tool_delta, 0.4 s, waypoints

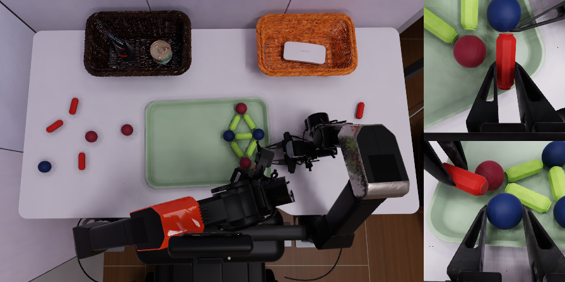R 159 844 83, -96 27 -9, -9 0 100, 34. L 129 820 32, 22 88 42, 92 -5 -40, 17. Camera 874, 0 99 15, 100 0 0

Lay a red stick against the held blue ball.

R500500500500500500466 L488499522504497502483
